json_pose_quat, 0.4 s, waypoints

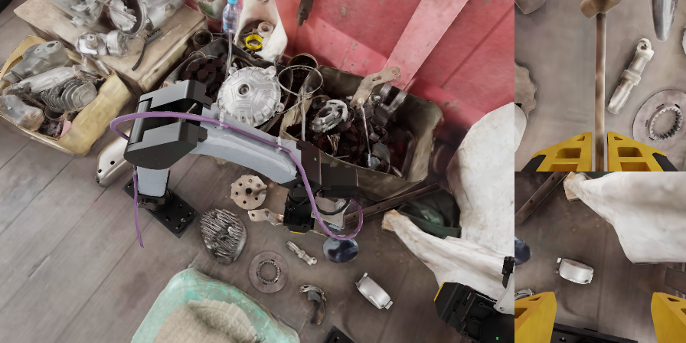R 187 -305 268, 43 9 -90, 21 -98 0, 57. L 169 -14 82, -18 -24 -95, -87 -41 27, 6. Camera -9 -28 772, 30 24 -92, 62 -78 0
{"right": {"position": [0.187, -0.305, 0.268], "rotation": [0.022, -0.969, -0.103, -0.225], "gripper": 0.057}, "left": {"position": [0.169, -0.014, 0.082], "rotation": [0.154, 0.840, -0.520, -0.013], "gripper": 0.006}}

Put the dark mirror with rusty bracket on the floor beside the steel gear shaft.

{"right": {"position": [0.187, -0.304, 0.268]}, "left": {"position": [0.174, -0.024, 0.083], "rotation": [0.166, 0.832, -0.530, 0.008], "gripper": 0.000}}
